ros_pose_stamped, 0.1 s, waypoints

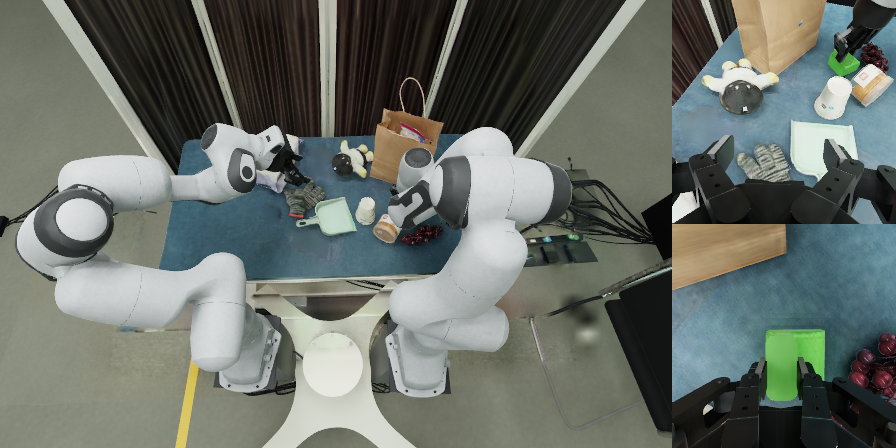R 441 -238 59, 12 -9 -99, -59 -81 0, 24. L 474 107 218, 25 -63 -73, -93 -38 1, 80. Camera -196 -7 1159, 46 1 -89, 3 -100 1
right_pose: {position: {x: 0.4409, y: -0.2376, z: 0.0594}, orientation: {x: 0.948, y: -0.310, z: 0.070, w: 0.024}}
right_gripper: {position: 0.0243}
left_pose: {position: {x: 0.4736, y: 0.1068, z: 0.2182}, orientation: {x: 0.773, y: -0.519, z: 0.302, w: 0.206}}
left_gripper: {position: 0.0802}

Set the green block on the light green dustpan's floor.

right_pose: {position: {x: 0.4333, y: -0.2349, z: 0.1118}, orientation: {x: 0.927, y: -0.370, z: 0.063, w: 0.027}}
right_gripper: {position: 0.0001}
left_pose: {position: {x: 0.4736, y: 0.1069, z: 0.2178}, orientation: {x: 0.773, y: -0.519, z: 0.303, w: 0.205}}
left_gripper: {position: 0.0804}
